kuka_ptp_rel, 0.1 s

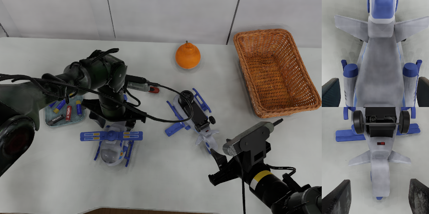R joints 29 101 -10 -5 -51 1, 274 -134 99, 66 47 -59, 58 -82 0, 45. L joints -28 117 -78 1 61 -18, 324 141 82, -12 4 -99, -15 -99 -3, 68. Camera 16 0 761, 48 4 -88, 7 -100 0

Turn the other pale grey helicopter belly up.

R: GRIP(45.5)
L: PTP_REL {A1 0.03, A2 0.22, A3 0.52, A4 0.00, A5 -0.81, A6 0.03}
L: GRIP(68.5)
